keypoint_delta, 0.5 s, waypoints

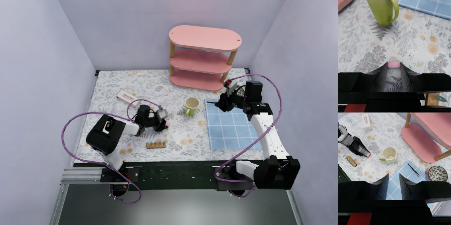R 245 728 495, -63 49 61, 70 2 71, 31. L -31 927 471, 84 45 31, 35 0 -94, 36. Camera 949, -1 86 51, 100 1 0

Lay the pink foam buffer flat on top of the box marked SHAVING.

R500500500503500503497500497 L452424531488500544482499519
